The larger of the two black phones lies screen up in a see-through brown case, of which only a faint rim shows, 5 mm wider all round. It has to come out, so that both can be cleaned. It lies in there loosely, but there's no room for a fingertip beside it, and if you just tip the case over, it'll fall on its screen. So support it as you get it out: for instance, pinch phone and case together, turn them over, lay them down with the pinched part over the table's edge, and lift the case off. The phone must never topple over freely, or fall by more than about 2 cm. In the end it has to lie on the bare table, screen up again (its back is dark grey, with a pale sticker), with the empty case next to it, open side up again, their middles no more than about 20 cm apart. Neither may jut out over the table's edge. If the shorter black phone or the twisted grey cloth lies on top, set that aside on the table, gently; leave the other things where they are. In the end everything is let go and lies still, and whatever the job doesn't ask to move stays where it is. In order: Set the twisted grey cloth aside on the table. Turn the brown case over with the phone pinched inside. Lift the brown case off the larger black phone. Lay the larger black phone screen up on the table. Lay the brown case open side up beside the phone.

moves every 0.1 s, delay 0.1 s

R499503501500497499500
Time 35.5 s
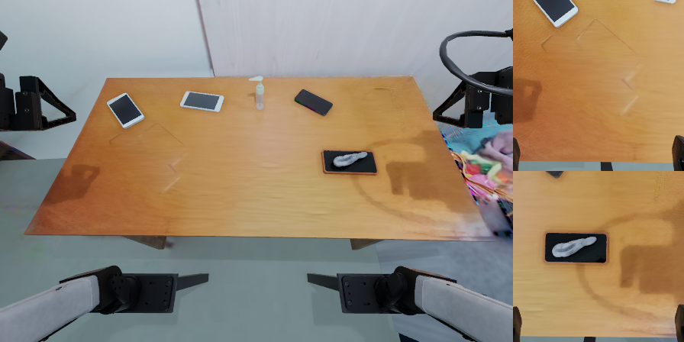C565 R578570304498589546600503499098 L408564304501588548600498503099

R498506503500494499500
R495513505500487497500
R492518508500481496500
R490521509500476496500
R487521509501474496500
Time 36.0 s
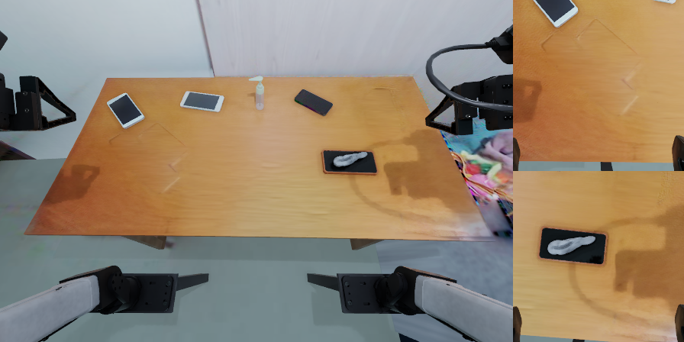C565 R578575306497590544599498513098 L408564304501588548600498503099

R486522510501472496500
R485523509500472496500
R484523510500471496500
R483524510500470496500
R483524510500470496500
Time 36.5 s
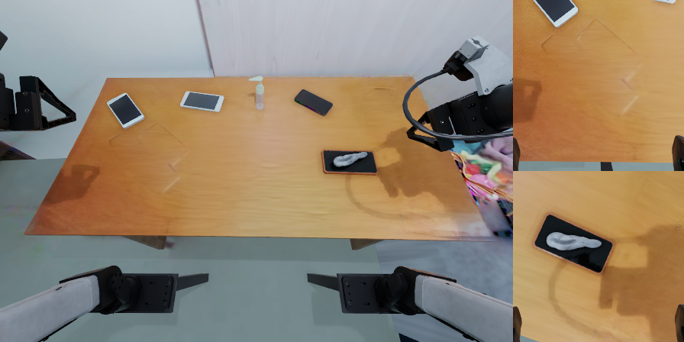C565 R577584309490590541590491543098 L408564304501588548600498503099

R483524510500470496500
R484523510500470496500
R484524510500471496500
R483524510501471496500
R483524509501471497500
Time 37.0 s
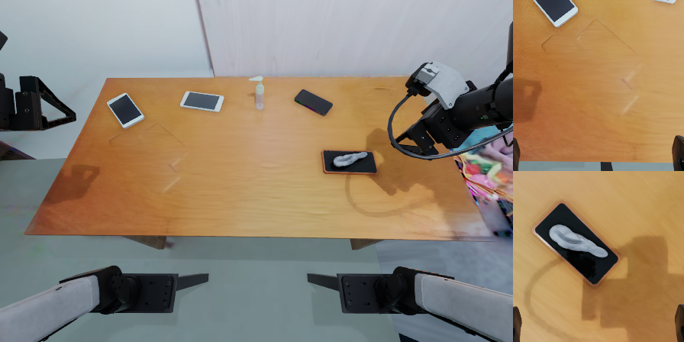C565 R574593314484592536569485571098 L408564304501588548600498503099

R483524509500470497500
R484524509500470497500
R483525509500470497500
R484525508500471497500
R483524508500471497500
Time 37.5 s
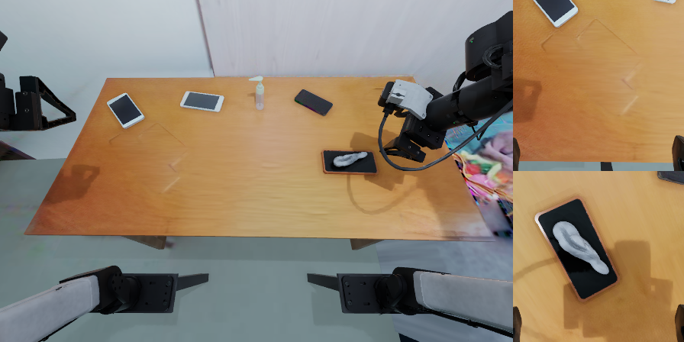C565 R572602317480594529543482588098 L408564304501588548600498503099

R484525508500471497500
R484525509501471497500
R485524509501471497500
R484524508500472497500
R485522507500474497500
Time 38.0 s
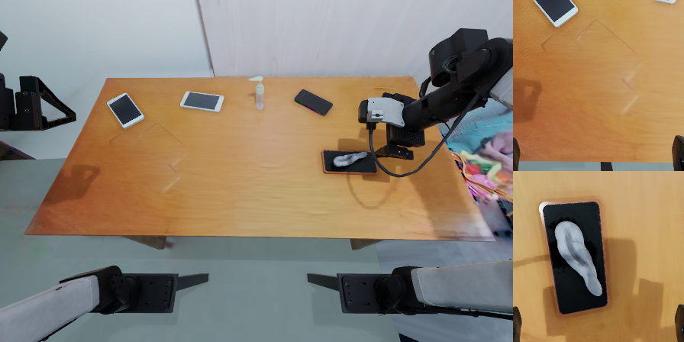C565 R569613322478596519507482598098 L408564304501588548600498503099

R488515507501479498500
R491511507502482498500
R492508508503485498500
R492507509502486498500
R493507508502488498500
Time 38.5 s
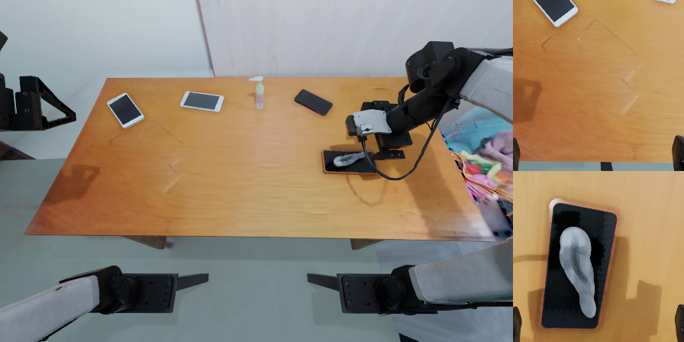C565 R567618323477596514486483598098 L408564304501588548600498503099

R495505509502489498500
R495504509503490498500
R494504510502490498500
R495503509502492499500
R496500508502494499500
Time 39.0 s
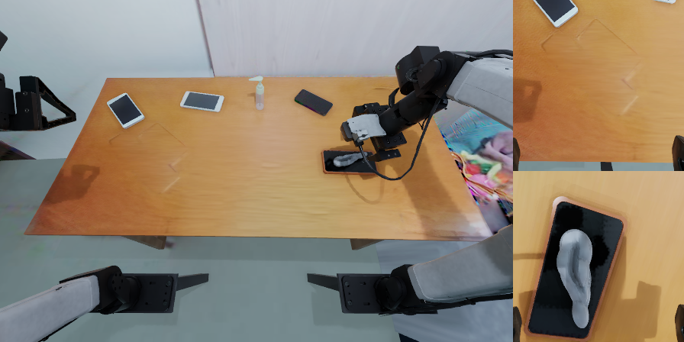C565 R566622325477597510473484595098 L408564304501588548600498503099

R497498507502496500500
R497497507502498500500
R497498506
R497498506
R497498505
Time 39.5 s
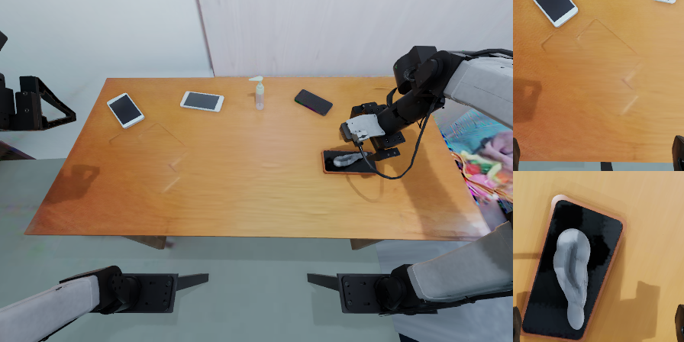C565 R566622326478597511471483594098 L408564304501588548600498503099

R498499503
R498499501
R499500501
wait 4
R500504498499500500493
R501509496497500500493
R502522491493499500479
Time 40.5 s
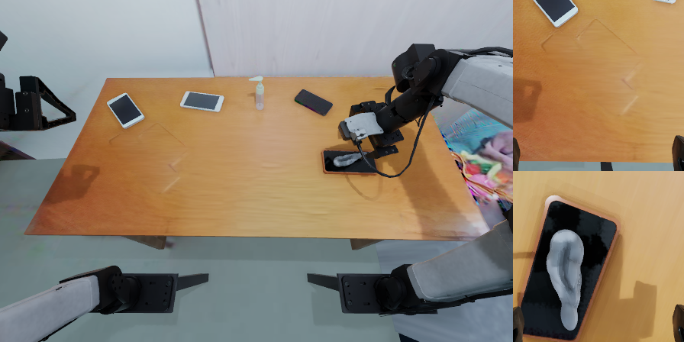C565 R565622327478597511470482594094 L408564304501588548600498503099

R503531487490499500482
R503528486491499500492
R503527484490500500489
R503525485491500500489
R503526485491501500495
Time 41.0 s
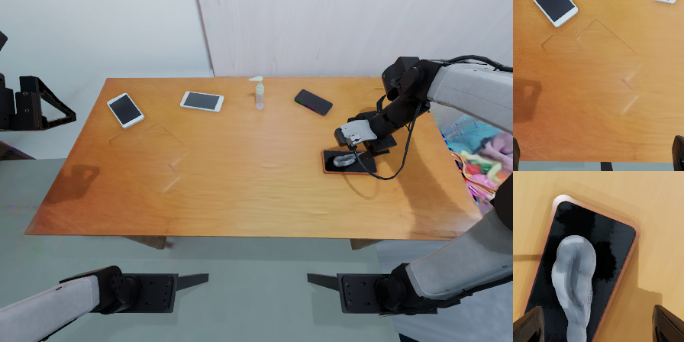C565 R565629325477597503469490594067 L408564304501588548600498503099

R503522486492501500500
R503518487493501500500
R503516488493501500500
R503516488493501500500
R503516489493501500500
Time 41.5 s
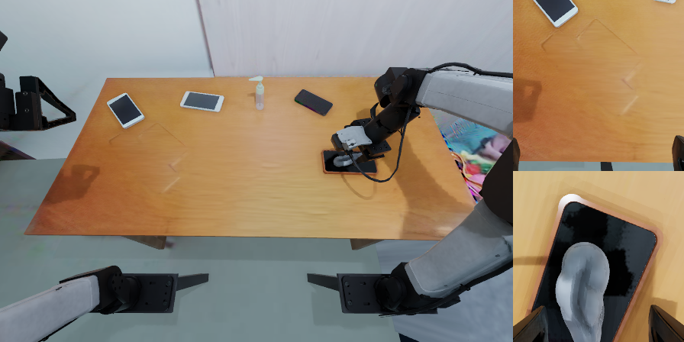C565 R565635324477597497469496595064 L408564304501588548600498503099

R503513490494501500500
R502513490495501500500
R502512491495501500500
R502510491496501500500
R502508491496501500500
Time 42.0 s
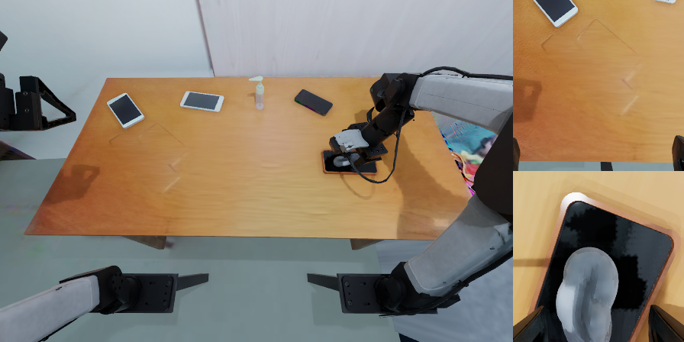C565 R565639323477597493469499595064 L408564304501588548600498503099

R502505492497501500500
R502505492497501500500
R502505492497501500500
R502505492497500500500
R502505492497500500500
R502504493
R502503495
R501501497
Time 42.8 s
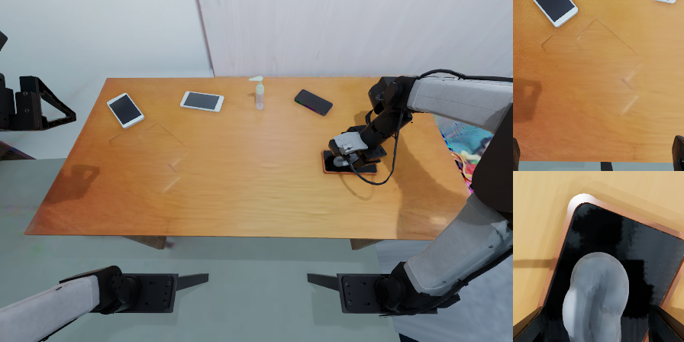C565 R565640321477597491469501595064 L408564304501588548600498503099

hold
hold
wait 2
R501500500500501500495
R501500500500501500495
R501500500500501500493
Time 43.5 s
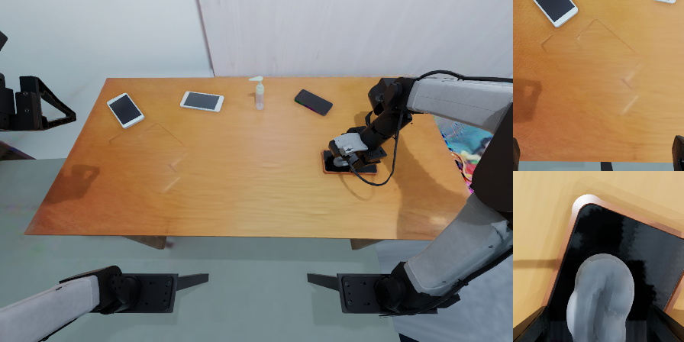C565 R565641321477597491469502595060 L408564304501588548600498503099

R500499501500500500493
R500499501500500500493
R500500501500500500493
R500500501500500500493
R500499501500500500493
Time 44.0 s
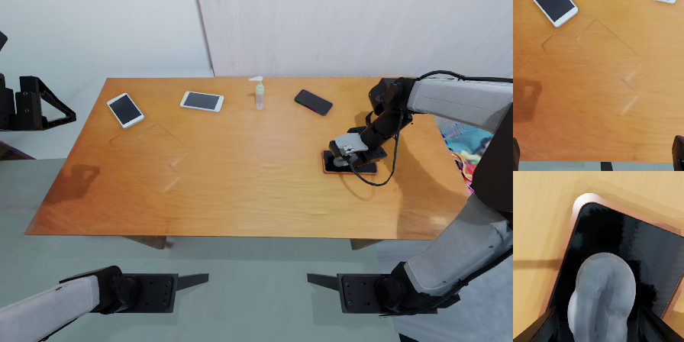C565 R565641321477597491469502595048 L408564304501588548600498503099

R500500501500500500493
R500500501500500500493
R500500501500500500493
R500499501500500500493
R500499501501500500493
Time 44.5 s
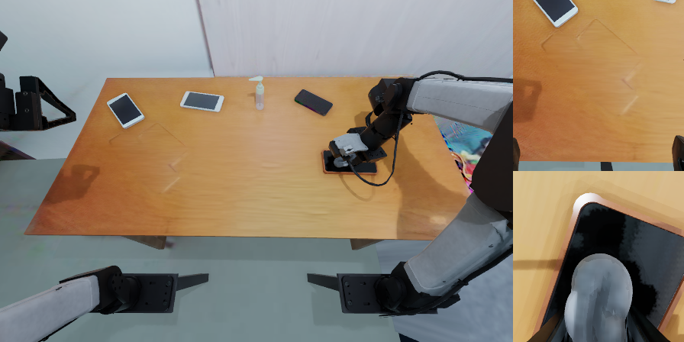C565 R565641321477597490469502595034 L408564304501588548600498503099

R500499501501500500493
R500499501501500500493
R500499501501500500493
R500499501501500500493
R500499501500500500493
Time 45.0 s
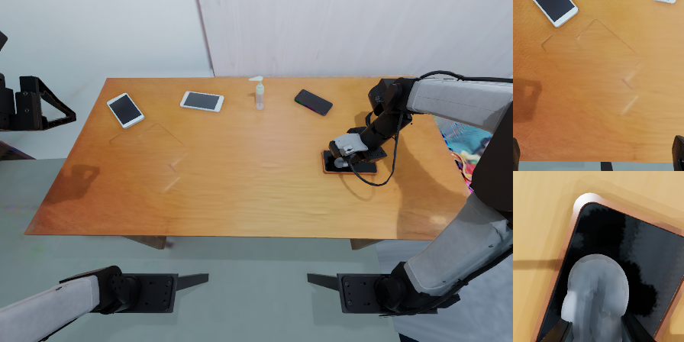C565 R565641321477597490469502595026 L408564304501588548600498503099

R500499501500500500495
R500499501501500500506
R500494503502500500500
R500488503504500500500
R499478503507501500500
R497467501510502500500
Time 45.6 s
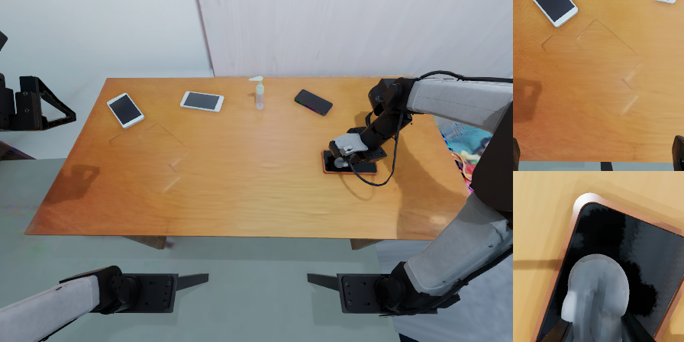C565 R565640321477597491469501595026 L408564304501588548600498503099

R493466487507506500500
R488473471501510500500
R488484468497510501500
R484491463495511501500
R482494460495513501500
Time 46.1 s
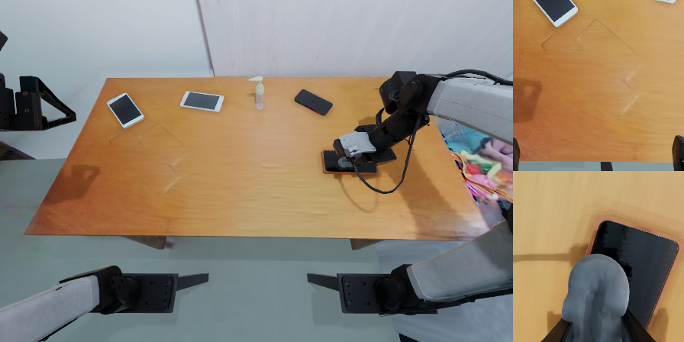C565 R563631313477597498477497597026 L408564304501588548600498503099

R481495459495513501500
R481500461497514502500
R482507460498515502500
R482510461498515502500
R483512465498514502500
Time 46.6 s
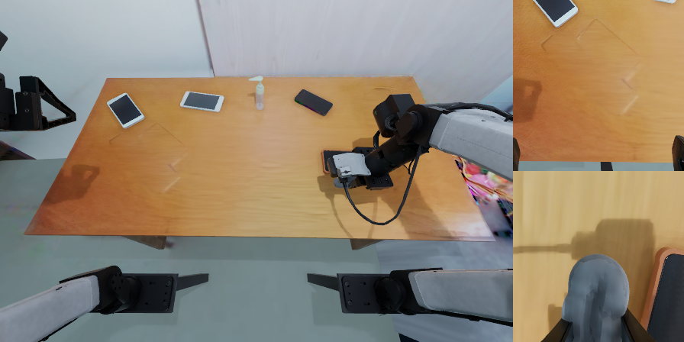C565 R557632296477597497492501600026 L408564304501588548600498503099

R485512473499512502500
R487512477499510502500
R490509482499508502500
R492509488499506502500
R494509492499504502500
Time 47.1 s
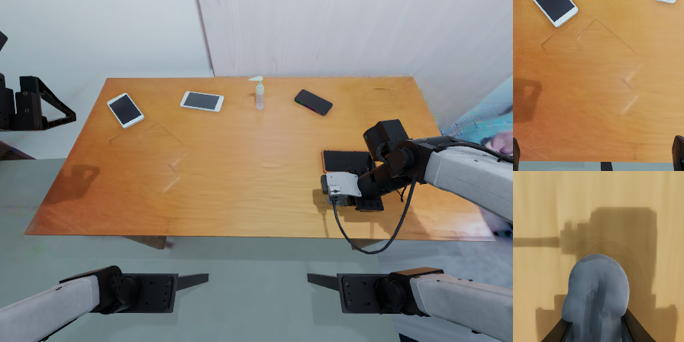C565 R554637289477597500502501600026 L408564304501588548600498503099

R495509494
R495509493
R495510493
R495511493
R495512493
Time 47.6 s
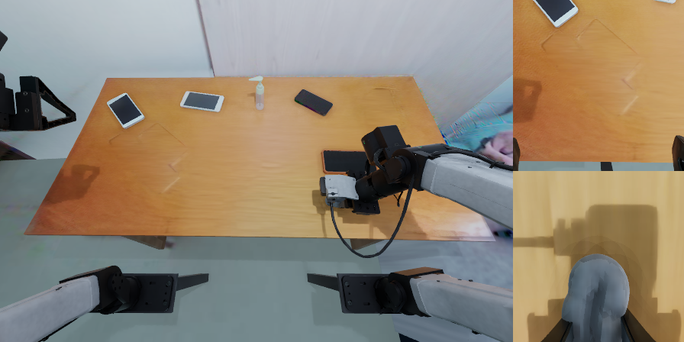C565 R554640288477597502505499600026 L408564304501588548600498503099

R495510493
R495507492
R495504493
R495503493
R495503494
R495503494
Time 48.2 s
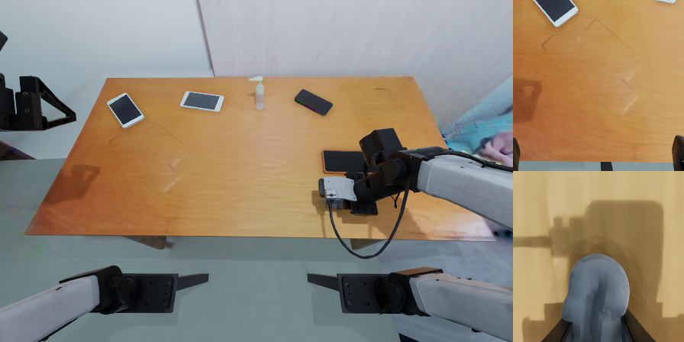C565 R554642288477597501505500600026 L408564304501588548600498503099

R496503495
R497502497
R498501498
R498500499
hold
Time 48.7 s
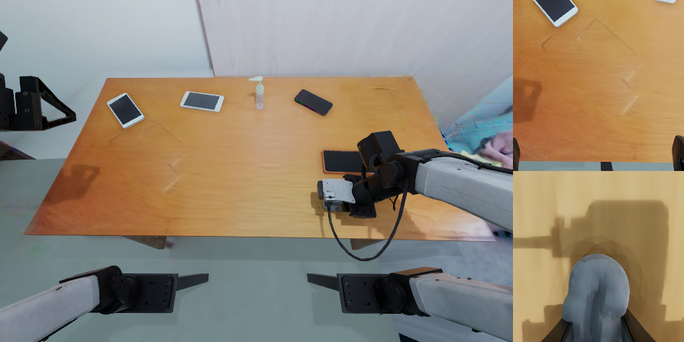C565 R553643286476597499505502600026 L408564304501588548600498503099

hold
hold
hold
R500500500500500499535
R500500500500500499535
R501500501500500500517
